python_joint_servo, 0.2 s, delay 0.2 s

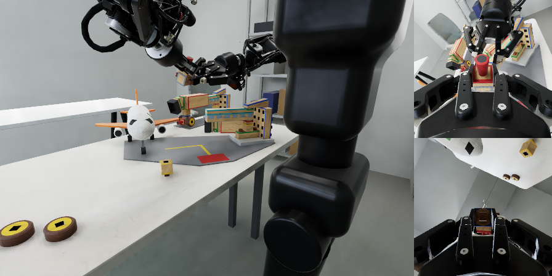R joints 59 -29 14 91 39 7 -15, 368 59 262, 22 93 -28, -89 8 -44, 31. L joints -59 61 -10 -104 130 15 -20, 354 97 289, 34 -87 -35, -87 -15 -47, 32. Camera -131 587 296, 62 -73 -29, -77 -64 0
right.servo_j([1.027, -0.501, 0.244, 1.595, 0.675, 0.129, -0.267])
right.gripper.move(0.031)
left.servo_j([-1.036, 1.068, -0.171, -1.811, 2.269, 0.263, -0.355])
left.gripper.move(0.032)

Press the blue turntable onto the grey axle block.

right.servo_j([1.135, -0.503, 0.240, 1.601, 0.693, 0.020, -0.354])
right.gripper.move(0.000)
left.servo_j([-1.151, 1.049, -0.180, -1.828, 2.271, 0.091, -0.444])
left.gripper.move(0.000)
